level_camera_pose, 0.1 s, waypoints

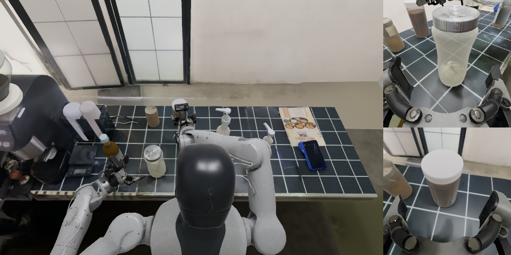R -36 941 740, -17 32 93, 98 1 18, 121. L -245 955 437, 74 10 66, 67 0 -75, 121. Camera 1117, 1 82 57, 100 -1 0
R491735435483532593598501518121 L439739359574510566567500425121

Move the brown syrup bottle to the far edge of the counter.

R490738435483529594598501518121 L439740359575510565566500425121
